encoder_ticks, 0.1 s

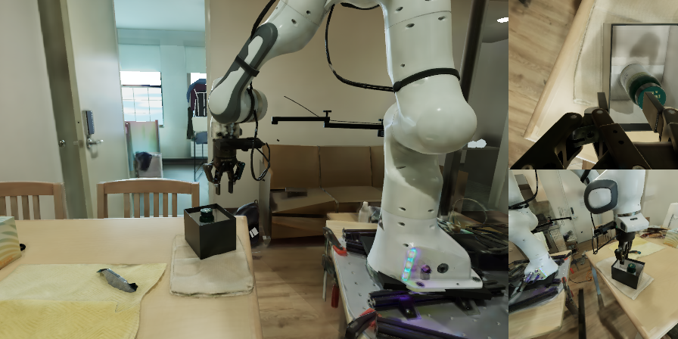R joints -2 10 -20 -135 8 144 22, 476 -195 186, 1 2 -100, 77 64 2, 40. Camera 256 616 443, 15 -96 -22, -99 -15 1
2022,2163,1819,515,2142,3690,2301,40

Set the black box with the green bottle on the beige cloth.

2027,2148,1809,518,2113,3671,2332,40
